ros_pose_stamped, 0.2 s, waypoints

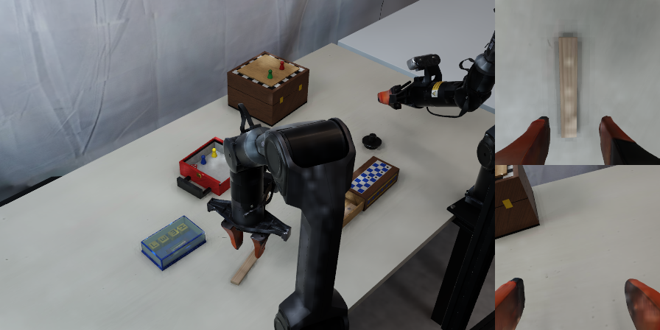R 322 -388 106, 89 -8 -45, -19 -96 -20, 71. L 237 193 67, -2 0 -100, -96 -28 2, 35. Camera -301 715 870, 56 -54 -63, -70 -72 0
right_pose: {position: {x: 0.3217, y: -0.3884, z: 0.1058}, orientation: {x: -0.841, y: 0.134, z: -0.522, w: 0.034}}
right_gripper: {position: 0.0708}
left_pose: {position: {x: 0.2370, y: 0.1925, z: 0.0669}, orientation: {x: 0.799, y: -0.601, z: -0.009, w: 0.006}}
left_gripper: {position: 0.0354}

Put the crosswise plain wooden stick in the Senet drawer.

right_pose: {position: {x: 0.3218, y: -0.3883, z: 0.1060}, orientation: {x: -0.842, y: 0.133, z: -0.523, w: 0.034}}
right_gripper: {position: 0.0713}
left_pose: {position: {x: 0.2385, y: 0.1926, z: 0.0655}, orientation: {x: 0.800, y: -0.600, z: -0.008, w: 0.005}}
left_gripper: {position: 0.0362}
